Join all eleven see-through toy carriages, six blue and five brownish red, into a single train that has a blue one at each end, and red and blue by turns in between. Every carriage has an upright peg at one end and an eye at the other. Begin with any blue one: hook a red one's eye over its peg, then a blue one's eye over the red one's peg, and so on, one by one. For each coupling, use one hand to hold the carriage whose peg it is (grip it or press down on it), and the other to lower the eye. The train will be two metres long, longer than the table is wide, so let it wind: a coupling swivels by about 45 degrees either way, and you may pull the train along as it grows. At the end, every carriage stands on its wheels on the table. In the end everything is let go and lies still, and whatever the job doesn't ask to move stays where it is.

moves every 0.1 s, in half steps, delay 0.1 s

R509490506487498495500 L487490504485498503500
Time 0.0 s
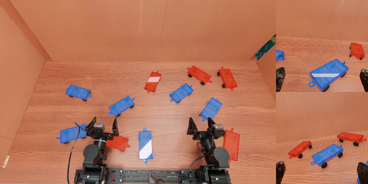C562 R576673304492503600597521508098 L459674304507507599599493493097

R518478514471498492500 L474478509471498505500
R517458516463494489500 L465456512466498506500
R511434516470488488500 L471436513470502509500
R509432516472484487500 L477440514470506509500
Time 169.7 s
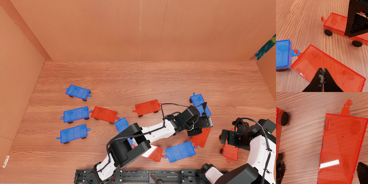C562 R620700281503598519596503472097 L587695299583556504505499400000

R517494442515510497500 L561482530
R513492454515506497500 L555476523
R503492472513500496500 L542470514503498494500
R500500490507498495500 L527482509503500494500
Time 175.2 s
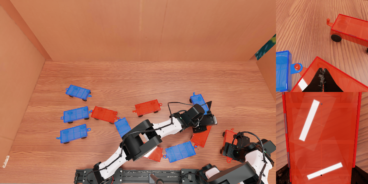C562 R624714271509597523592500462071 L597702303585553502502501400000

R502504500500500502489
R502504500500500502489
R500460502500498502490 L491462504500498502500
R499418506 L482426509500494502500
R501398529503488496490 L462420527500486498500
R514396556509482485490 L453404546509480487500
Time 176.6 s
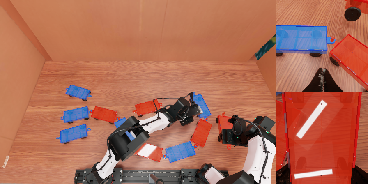C562 R614695287500597523599502490071 L578700317580557519524499403000

R485482581507474497490 L500448508505492493500
R482480586509470496490 L501448506505492493500
R483480580509472496490 L501446506505494493500
R480482582509472498490 L501446506506494491500
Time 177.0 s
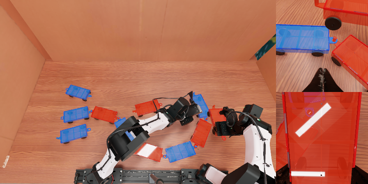C562 R609696299496597523600502508071 L578699317579557520526499403000

R477482587509468498490 L501446504506494491500
R480482584509470498490 L501448504505494493500
R476482585508468500490 L501446506505494493500
R473482590508464500490 L501444506505494493500
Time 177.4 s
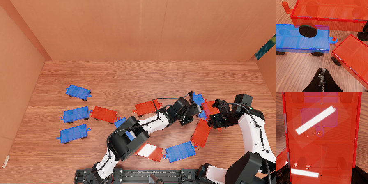C562 R604695310493597522597502523071 L578700317580557520526499403000

R474484585508466500490 L501444506505494493500
R470484584510464502490 L503444507505494493500
R467484587510462502490 L503444507505494493500
R468484583509464504490 L503444507505494493500
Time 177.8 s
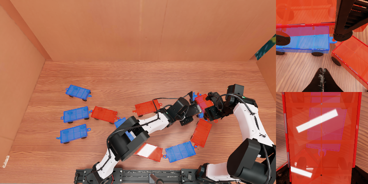C562 R600695320490597522593501538071 L578700317580557520526499403000

R466486583507464503490 L501444506505494493500
R464486585506462503490 L503444507505494493500
R464486581507464503490 L503450505505494493500
R462486580507462505490 L509462528503482494500
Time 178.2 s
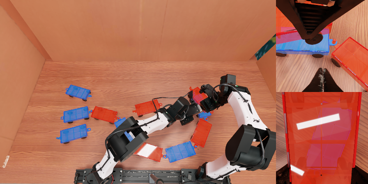C562 R595695334486597520583500556071 L578697317580556521526499403000

R462486582507460505490 L513464551503470494500
R464488581507464505490 L517462560503466494500
R463490576507464505490 L538470566503464494500
R463490574507464505490 L557492566498464498500
